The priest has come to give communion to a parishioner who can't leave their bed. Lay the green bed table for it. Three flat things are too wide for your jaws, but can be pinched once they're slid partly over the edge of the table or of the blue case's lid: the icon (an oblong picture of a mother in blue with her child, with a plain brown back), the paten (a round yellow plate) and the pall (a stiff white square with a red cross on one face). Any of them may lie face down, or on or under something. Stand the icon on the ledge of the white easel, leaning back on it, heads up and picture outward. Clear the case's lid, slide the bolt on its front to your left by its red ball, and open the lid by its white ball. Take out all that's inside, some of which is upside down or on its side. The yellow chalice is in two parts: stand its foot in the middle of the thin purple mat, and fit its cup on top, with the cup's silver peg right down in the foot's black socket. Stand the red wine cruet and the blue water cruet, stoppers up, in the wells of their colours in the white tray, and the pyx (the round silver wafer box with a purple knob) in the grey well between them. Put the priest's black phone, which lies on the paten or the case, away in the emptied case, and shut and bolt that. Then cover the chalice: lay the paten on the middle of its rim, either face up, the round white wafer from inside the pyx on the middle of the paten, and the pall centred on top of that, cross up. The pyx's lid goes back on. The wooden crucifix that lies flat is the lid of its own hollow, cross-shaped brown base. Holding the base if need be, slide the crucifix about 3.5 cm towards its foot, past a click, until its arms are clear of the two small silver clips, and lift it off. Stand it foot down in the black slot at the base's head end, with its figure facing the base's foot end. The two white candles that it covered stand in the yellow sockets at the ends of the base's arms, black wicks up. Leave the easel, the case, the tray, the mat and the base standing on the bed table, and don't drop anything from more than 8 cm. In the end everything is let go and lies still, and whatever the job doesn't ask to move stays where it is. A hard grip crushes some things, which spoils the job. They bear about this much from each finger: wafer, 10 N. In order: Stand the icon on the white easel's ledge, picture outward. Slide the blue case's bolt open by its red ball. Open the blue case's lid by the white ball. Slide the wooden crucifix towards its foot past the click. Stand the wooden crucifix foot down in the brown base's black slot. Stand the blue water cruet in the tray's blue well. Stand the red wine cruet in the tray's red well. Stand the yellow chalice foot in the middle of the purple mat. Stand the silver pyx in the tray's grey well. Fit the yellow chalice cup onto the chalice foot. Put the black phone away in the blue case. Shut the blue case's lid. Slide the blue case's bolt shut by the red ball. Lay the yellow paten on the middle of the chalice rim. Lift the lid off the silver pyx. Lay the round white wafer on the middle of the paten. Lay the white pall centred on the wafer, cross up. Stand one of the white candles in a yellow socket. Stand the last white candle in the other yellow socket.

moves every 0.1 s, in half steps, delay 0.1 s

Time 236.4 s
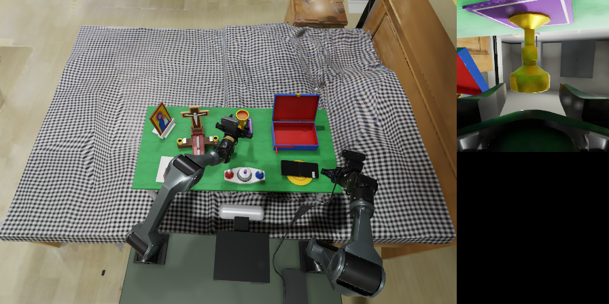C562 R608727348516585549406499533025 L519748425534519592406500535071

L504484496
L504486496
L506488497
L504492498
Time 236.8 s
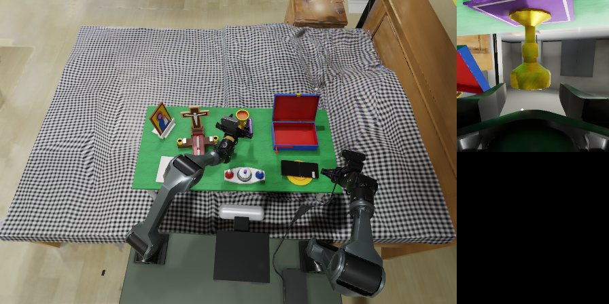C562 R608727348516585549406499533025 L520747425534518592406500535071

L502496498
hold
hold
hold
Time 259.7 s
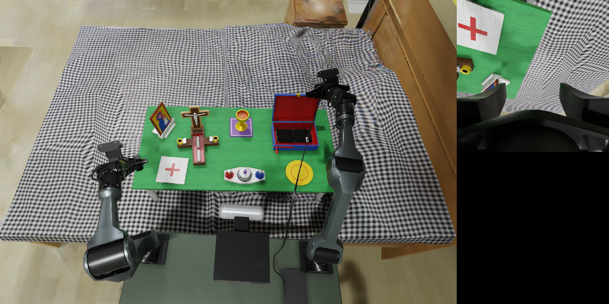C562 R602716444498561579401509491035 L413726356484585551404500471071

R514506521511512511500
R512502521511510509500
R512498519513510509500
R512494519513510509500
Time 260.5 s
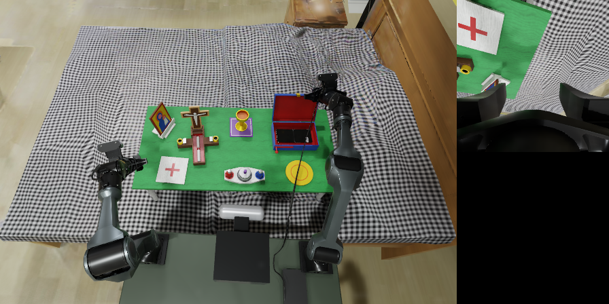C562 R602724445498563578400501496035 L413726356484585551404500471071

R512478519514508503500
R512474517516506502500
R512474517514506503500
R512474517514506501500
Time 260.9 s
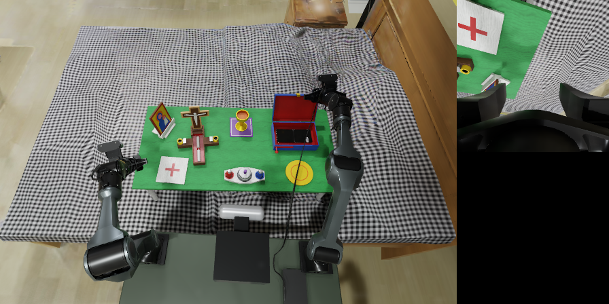C562 R602725445498563577400499498035 L413726356484585551404500471071

R514472517514506501500
R512474515514506499500
R509478513512504499500
R505486508508502501500
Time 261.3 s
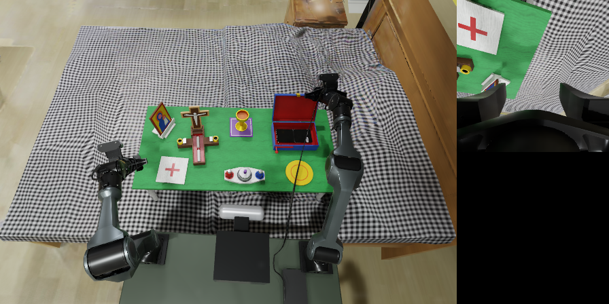C562 R603723446499560580400500499035 L413726356484585551404500471071

R502494502
hold
hold
hold
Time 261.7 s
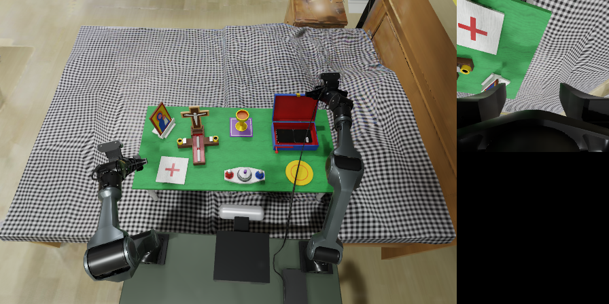C562 R604722447499558582400498500035 L413726356484585551404500471071

hold
hold
R498496500
R500496500
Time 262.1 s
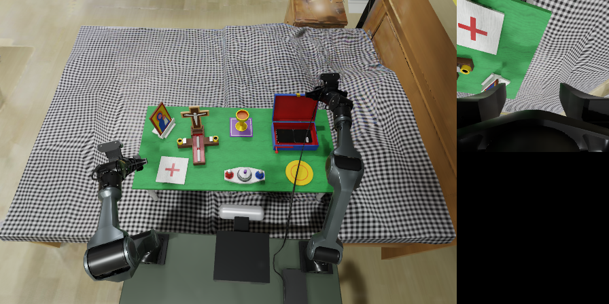C562 R604723447499558581400499500035 L413726356484585551404500471071

R498512504
R499526506
R499530506
R497532512
R498532518
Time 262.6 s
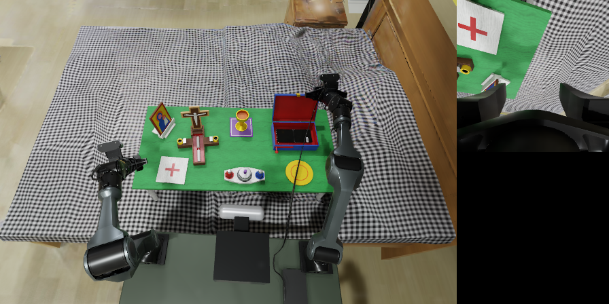C562 R604724448500557582400499500035 L413726356484585551404500471071

R496528520
R495518515
R493514513
R491512515
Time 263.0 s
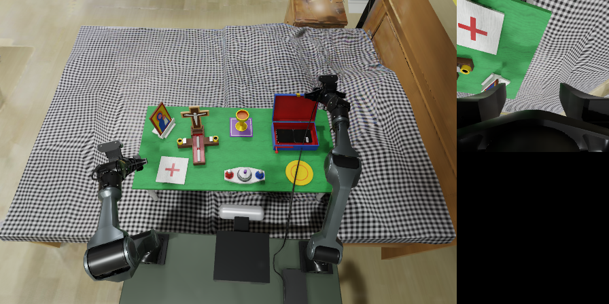C562 R605728450500557582400499501035 L413726356484585551404500471071

R491514515
R489518515
R489518511
R487514507
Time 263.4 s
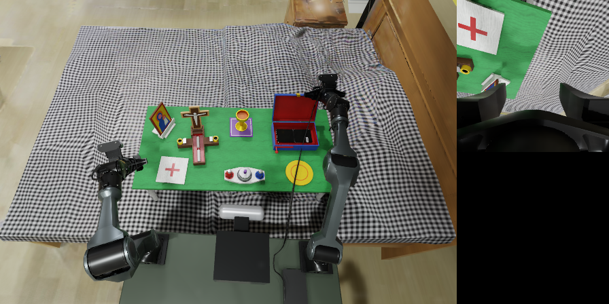C562 R605729453500557582400499501035 L413726356484585551404500471071

R486508503
R486504501
R488502501
R488504501
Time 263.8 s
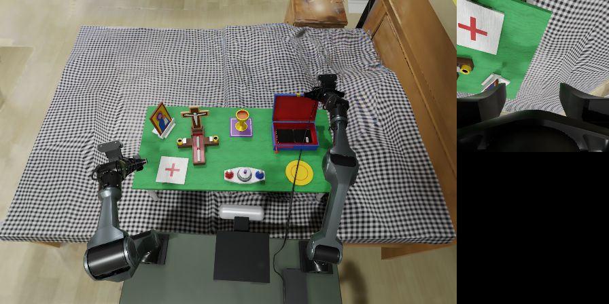C562 R605730453500557582400499501035 L413726356484585551404500471071

R490504501
R494504499
hold
hold
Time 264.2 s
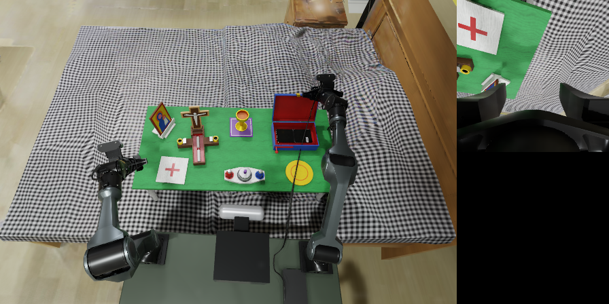C562 R604730453499558582400499500035 L413726356484585551404500471071

hold
R500502500498500498495
R500500500498500498495
R500500500500500500492
R500498500502500500492
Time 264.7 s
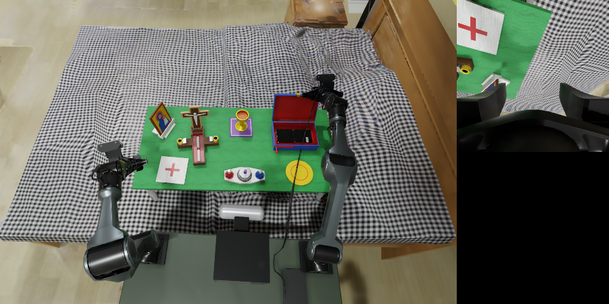C562 R604730453500559581400500500030 L413726356484585551404500471071

R500498502502500500492
R500496502502500500492
R500492502502500500492
R500492502502500500492
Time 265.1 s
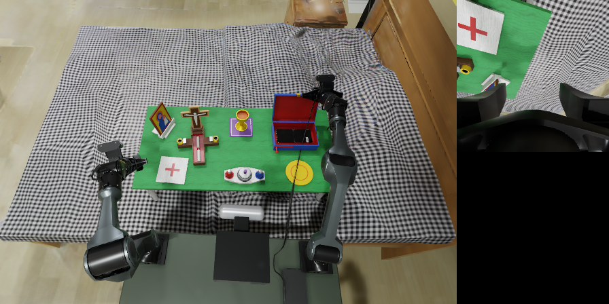C562 R604731453499559581400499500018 L413726356484585551404500471071

R500494502502500500494
R500494502502500500494
R502494502502500500495
R502494502502500500495
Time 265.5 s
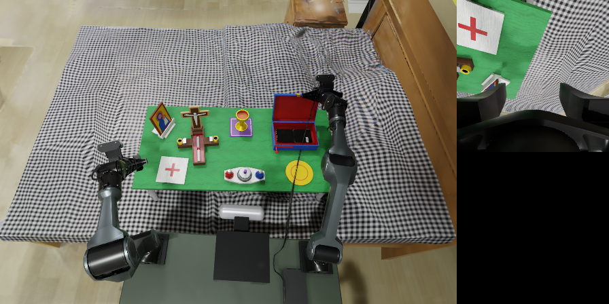C562 R604731453499559581400499500015 L413726356484585551404500471071

R500494502502500500506
R502494502
R502494502
R500494502
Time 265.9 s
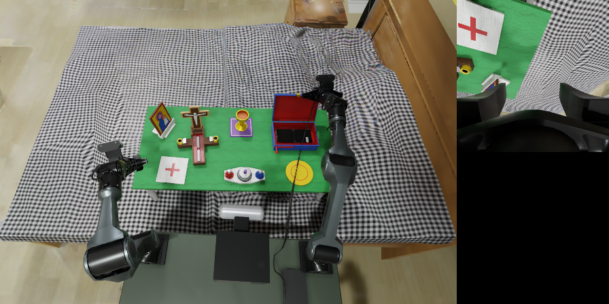C562 R604731453499559581400499500015 L413726356484585551404500471071

R500486478498500500500
R502478456494500501500
R501478434492500501500
R500482422488500501500
R500490418488500499500
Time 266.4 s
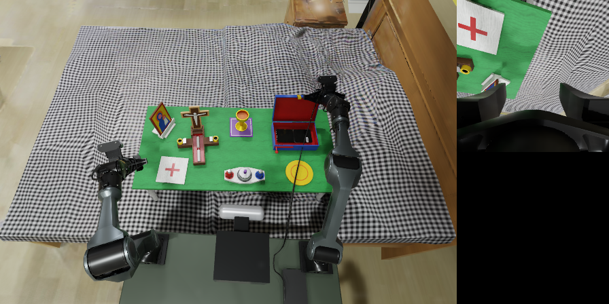C562 R604728446499561580400499500015 L413726356484585551404500471071

R500502418486502499500
R500512418486502501500
R500522418486500501500
R498532420484500502500
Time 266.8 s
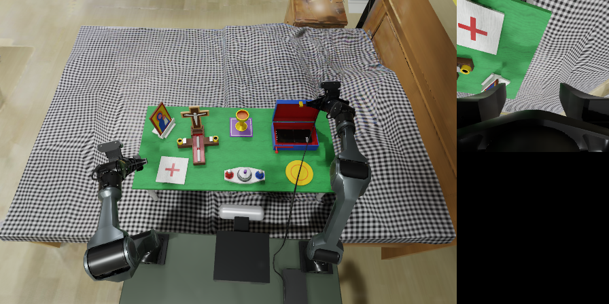C562 R604725433500564577400500500015 L413726356484585551404500471071

R498540420484500502500
R498548422482500502500
R498556422482500502500
R497564424480498502500
